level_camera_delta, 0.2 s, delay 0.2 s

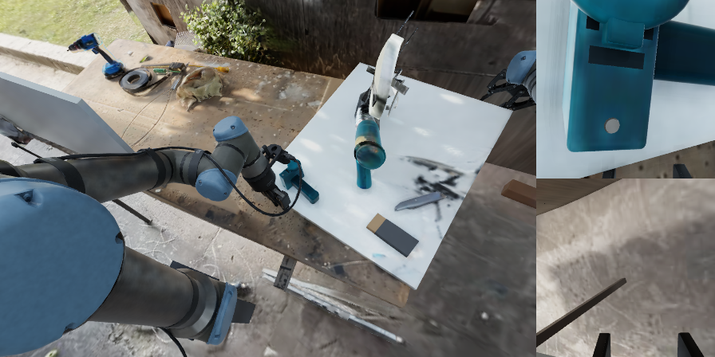R 613 757 650, -36 91 20, 64 40 -66, 50. L -93 734 326, 28 93 -23, 67 -37 -64, 42. Camera 759, -16 85 49, 98 18 0

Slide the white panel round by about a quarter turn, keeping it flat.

R499498493500500500499 L499501500500500500499
